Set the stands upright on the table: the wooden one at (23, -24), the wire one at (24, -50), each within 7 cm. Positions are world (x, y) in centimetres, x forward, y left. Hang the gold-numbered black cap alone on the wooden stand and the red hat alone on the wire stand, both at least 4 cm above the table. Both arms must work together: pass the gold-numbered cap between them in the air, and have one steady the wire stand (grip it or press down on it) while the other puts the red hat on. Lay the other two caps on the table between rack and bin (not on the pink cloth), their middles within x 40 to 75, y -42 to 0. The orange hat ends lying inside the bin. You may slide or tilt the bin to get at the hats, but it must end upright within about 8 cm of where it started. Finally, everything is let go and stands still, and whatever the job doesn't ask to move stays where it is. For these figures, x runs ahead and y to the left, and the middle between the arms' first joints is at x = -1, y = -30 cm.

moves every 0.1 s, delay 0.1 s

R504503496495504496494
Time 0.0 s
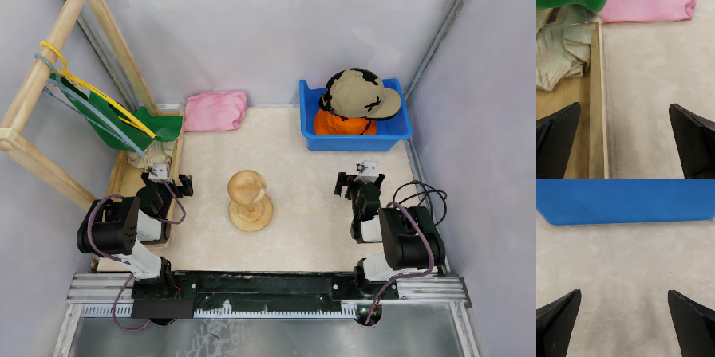C560 R569727382506525597600500493090 L415723385507511599600496494090

R508506492490508493494
R511508487486511489489
R514504485485513486492
R518506481482514484487
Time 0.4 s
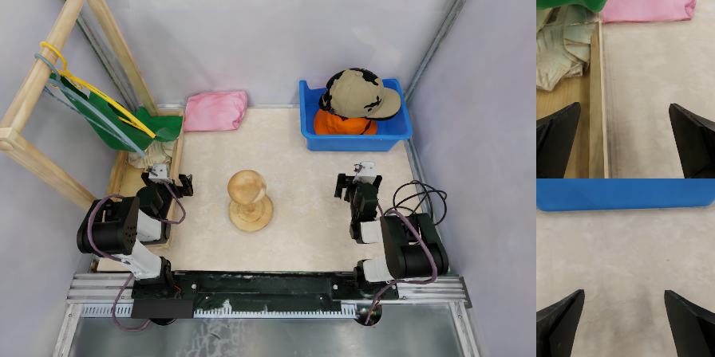C560 R570729379512533594599495489081 L415723385507511599600496494090

R521510475480515483492
R523511470479515483487
R524511466479515482491
R524510462479515482484
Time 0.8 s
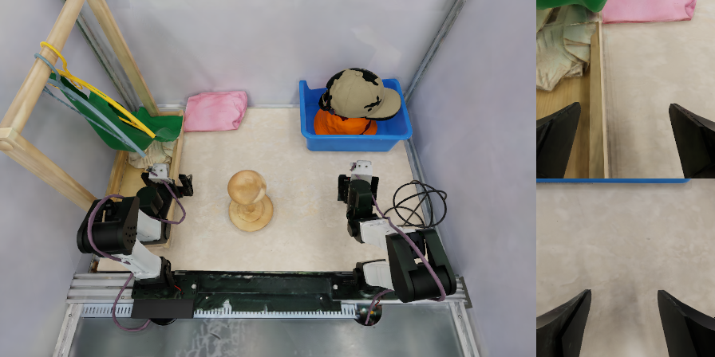C560 R573731373526545585596481481066 L415723385507511599600496494090

R524508460479515482489
R525506458479515482481
R525505457480515483487
R521501467486512487491
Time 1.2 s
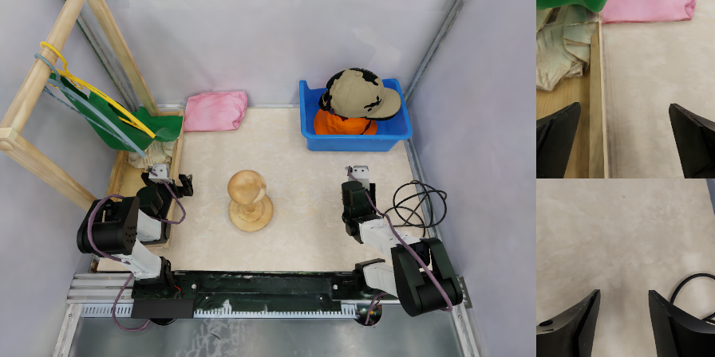C560 R578735363541556572590463477046 L415723385507511599600496494090

R519501468488512488483
R517499472490511489483
R515498474491511490488
R513496480494510491500
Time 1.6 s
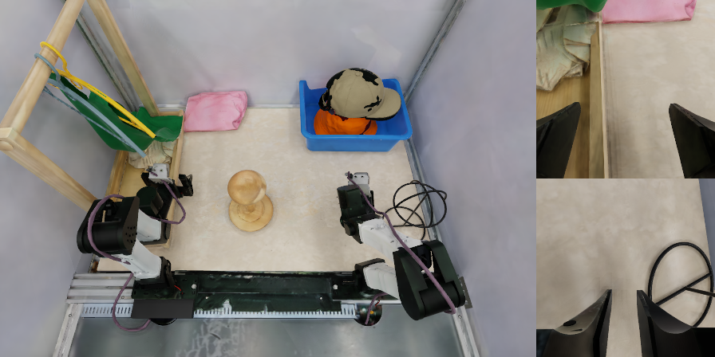C560 R582737354552561560584451477025 L415723385507511599600496494090

R512495482494509492475
R511495485495508492475
R510495486495508492484
R510495487495507492500
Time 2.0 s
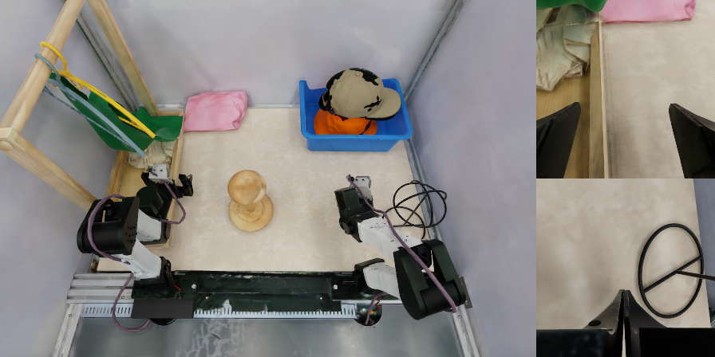C560 R584738349558563552580446475000 L415723385507511599600496494090

R509495488495507492500
R509494488496506492500
R508494489496506492500
R508493492498505493500
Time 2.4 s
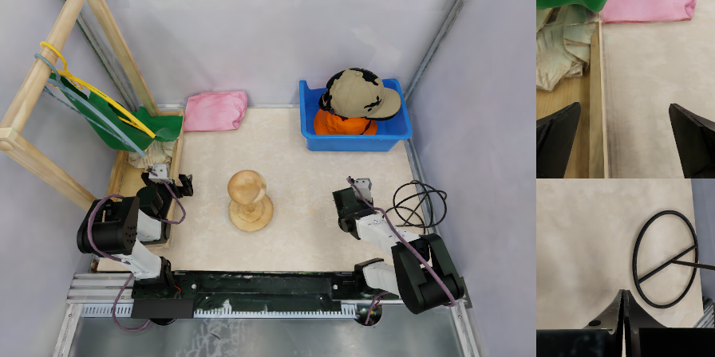C560 R585739346562563546578442476000 L415723385507511599600496494090

R507493495499504494500
R506492498500503495500
R505492499501503495500
R505492499501503495500
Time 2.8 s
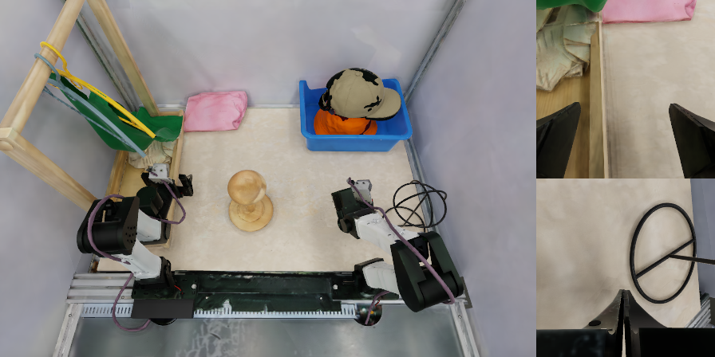C560 R586739344563564544577440476000 L415723385507511599600496494090

R505492499501503495500
R504492499501502496500
R503495499500501497500
R502497499
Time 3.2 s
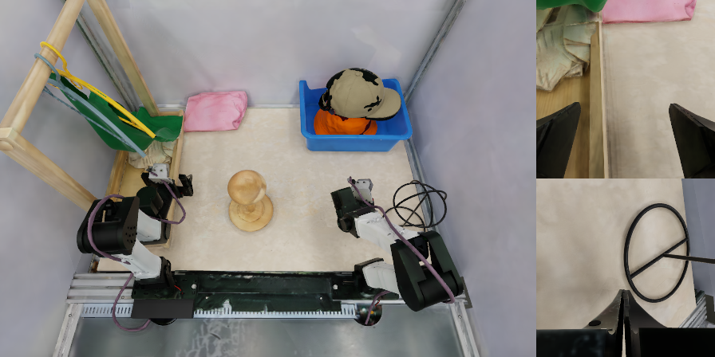C560 R587738344566561543574438474000 L415723385507511599600496494090

hold
hold
hold
hold
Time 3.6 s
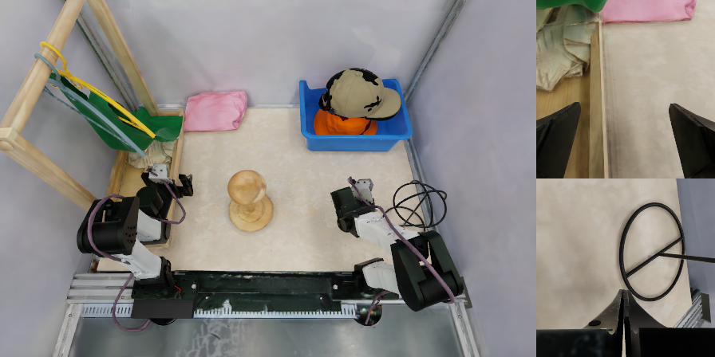C560 R587737344568560542573437473000 L415723385507511599600496494090

hold
R503509501
R506518501
R510527501
R512535498
R508526500
R502515505502498502500
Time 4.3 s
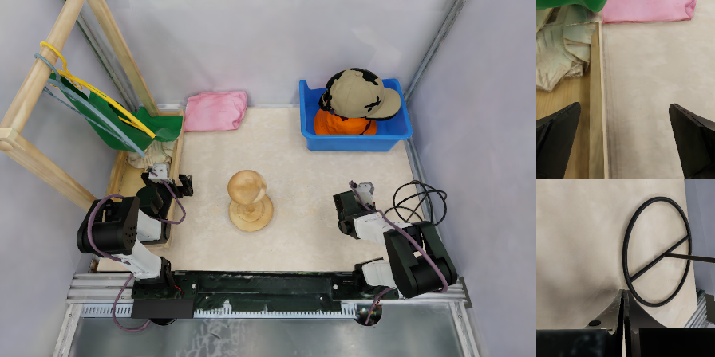C560 R590743343570560540571435474000 L415723385507511599600496494090

R507507507503497504500
R517508502501498504500
R516508498499498503500
R515508499499496503500
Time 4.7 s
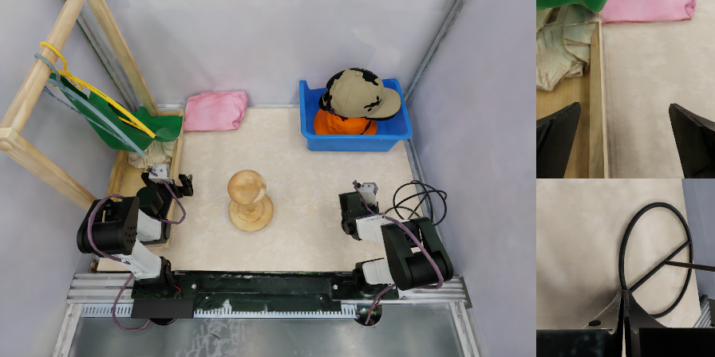C560 R593744345570558541571436470000 L415723385507511599600496494090

R511508500498494503500
R513508500498494503500
R509508499498495504500
R506508500498494503500
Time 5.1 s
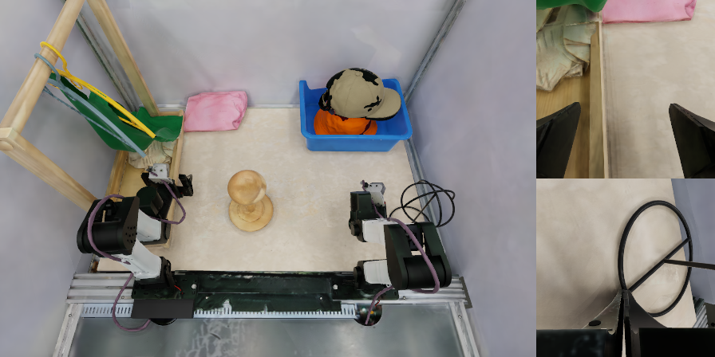C560 R599744345571558540570436469000 L415723385507511599600496494090

R504508500499494503500
R505508499499495503500
R506508498499495503500
R506508498499495503500
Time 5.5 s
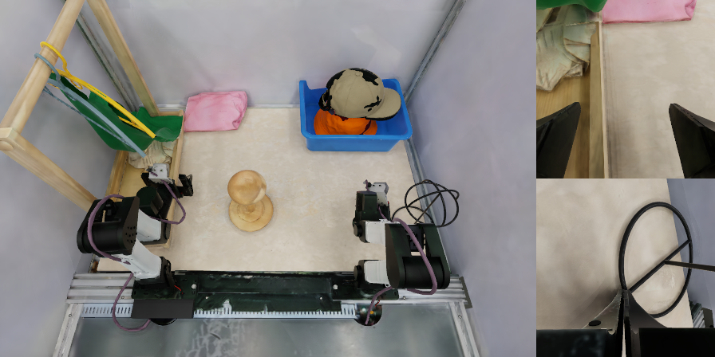C560 R602744345570558541571436470000 L415723385507511599600496494090

R506508498499495503500
R503508498499495503500
R500508498498495503500
R498508498498495503500
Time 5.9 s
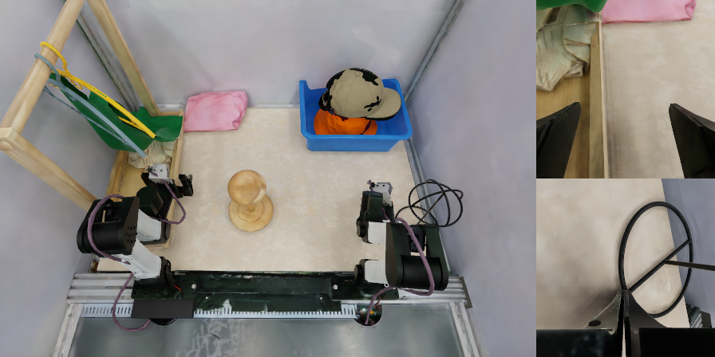C560 R604744345570558541571436470000 L415723385507511599600496494090

R497508498499496503500
R497508498499496504500
R497508498499497504500
R497508498499497503500
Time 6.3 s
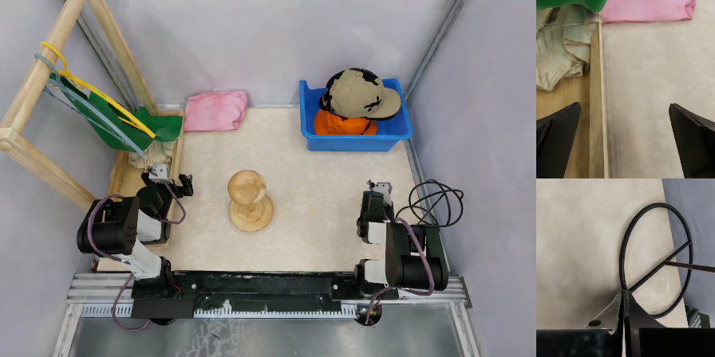C560 R605744345569558542571436471000 L415723385507511599600496494090

R496508497499497503500
R496507496498498503500
R496507496498499503500
R496508496497499503500
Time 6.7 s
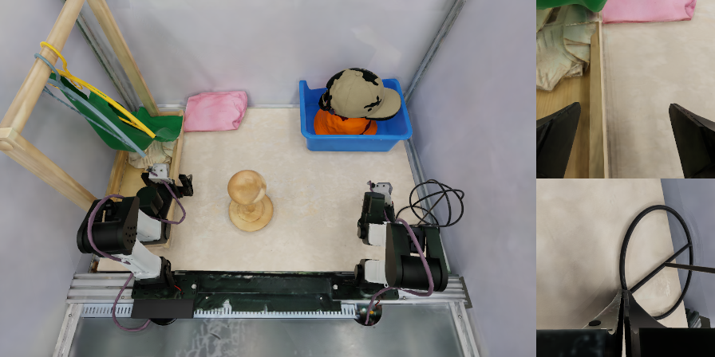C560 R605744345569557544571436471000 L415723385507511599600496494090

R496507496497499503500
R496507496497499503500
R482489496497499503500
R468470496497499503500
R464455510497496501514
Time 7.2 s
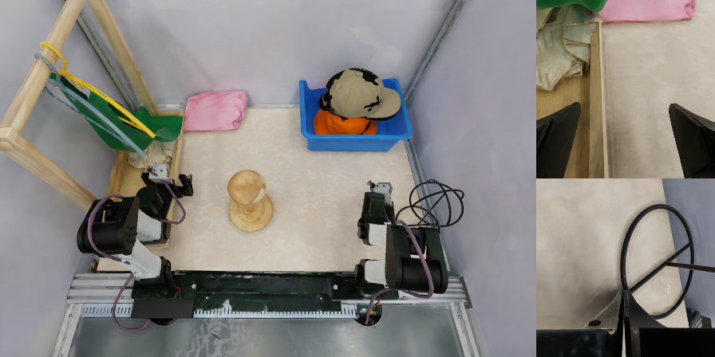C560 R603744345567560545574438473000 L415723385507511599600496494090

R472445525498496498508
R494452532496497494514
R506461534496496492500
R510467539497492492506
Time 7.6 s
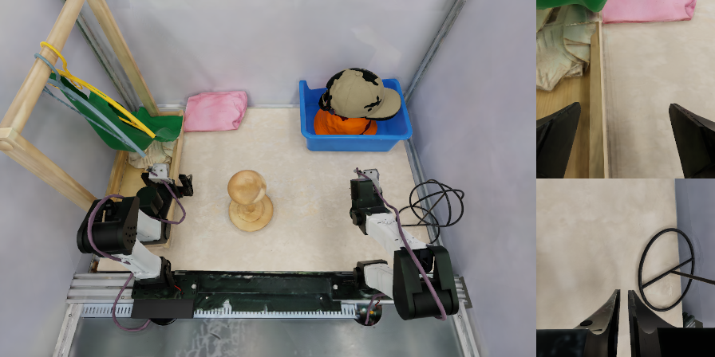C560 R592733353558565549580442484011 L415723385507511599600496494090

R509471533499493493500
R509466541502490493509
R509462546503488494509
R510459553503485494507
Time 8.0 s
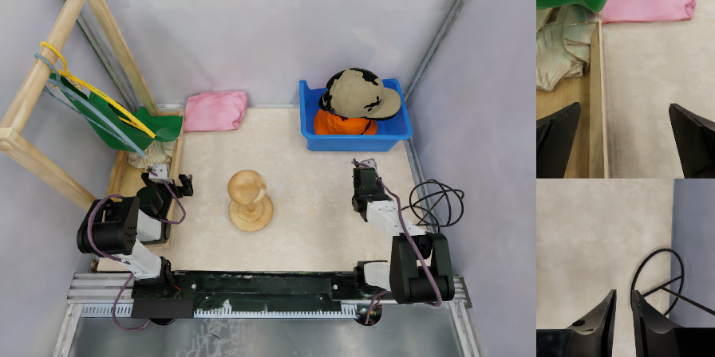C560 R593730360554568549580440495020 L415723385507511599600496494090

R510462546505488494500
R509461546505486494508
R509460547505485494508
R511456553505484494506
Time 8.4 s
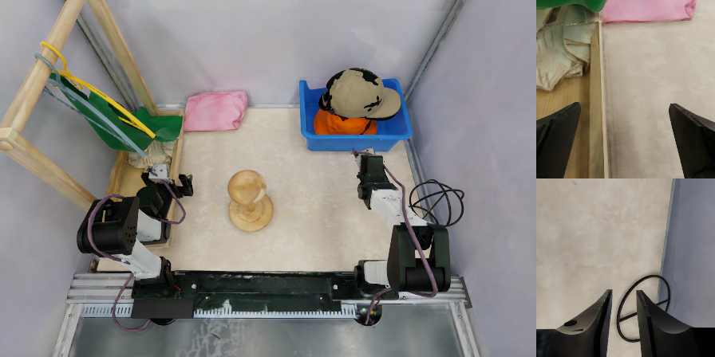C560 R594725369546570554580441508028 L415723385507511599600496494090

R513450560505480493508
R514449562504476493507
R514451560504474492512
R513453557504474492507
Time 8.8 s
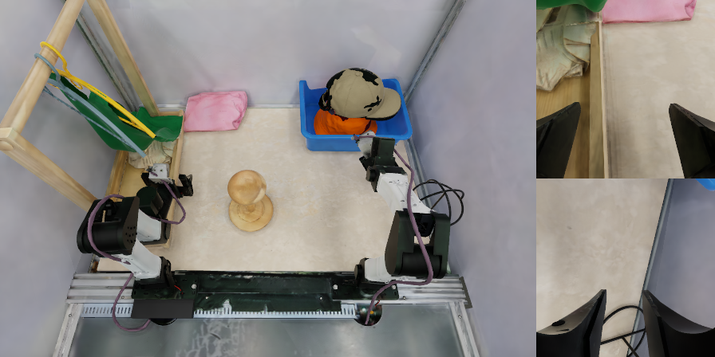C560 R597717384535570562578442522038 L415723385507511599600496494090

R510460545504478492505
R509462545504478491506
R511462546505477491506
R511465540505481491505
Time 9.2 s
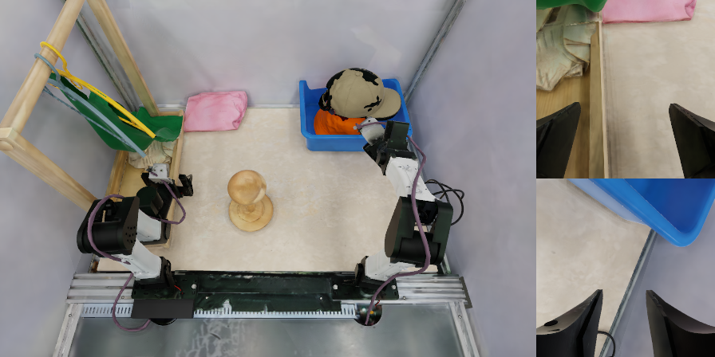C560 R599711395521571568571441539047 L415723385507511599600496494090

R513464543507480490506
R512465545507477490506
R513467553508474489510
R515468557508472489506
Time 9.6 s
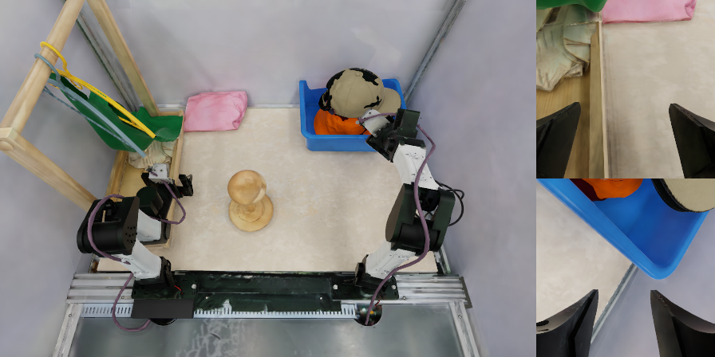C560 R601708404510570570562440551054 L415723385507511599600496494090

R513474553509473489509
R510478547509475489505
R508481539509478489500
R506480528508484491500
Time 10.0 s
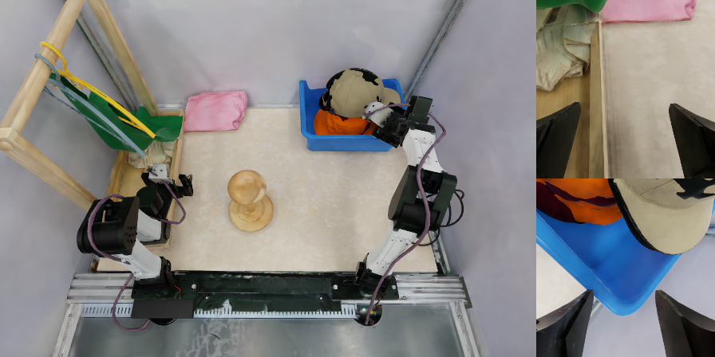C560 R605706419493568573545437563064 L415723385507511599600496494090

R506479526509487491505
R507480524508490492505
R508481524508491492500
R509483523508492492500
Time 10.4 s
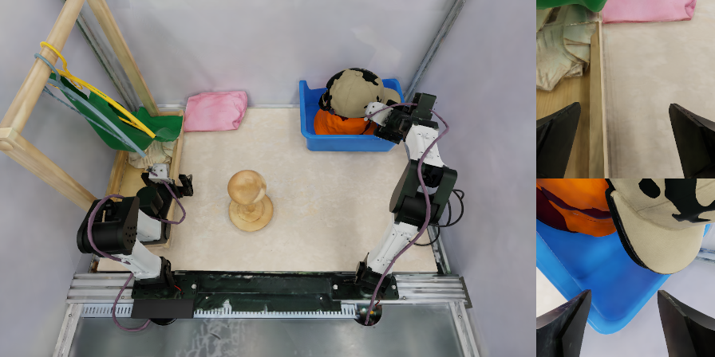C560 R606707423485566573536434567069 L415723385507511599600496494090

R509483520507493492500
R509481520508494492500
R510479521508494492500
R510480521508494492500
